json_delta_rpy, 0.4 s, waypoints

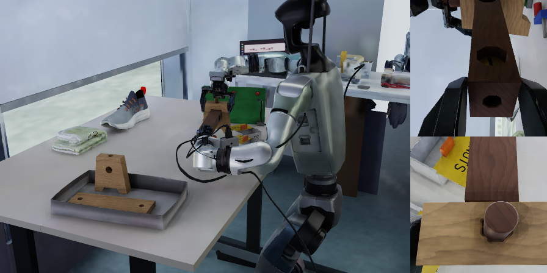R 304 -34 141, -23 68 -69, 95 32 0, 76. L 262 119 119, 46 -88 8, 4 -7 -100, 28. Camera -339 1240 549, 45 -83 -33, -88 -47 0

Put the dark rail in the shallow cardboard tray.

{"right": {"position": {"x": -0.1, "y": -0.3, "z": 0.0}, "rotation": {"roll": 0.2, "pitch": 0.2, "yaw": -0.6}, "grip": 0.41}, "left": {"position": {"x": -3.5, "y": 14.2, "z": 5.4}, "rotation": {"roll": 1.8, "pitch": 0.8, "yaw": 0.5}, "grip": 0.00}}
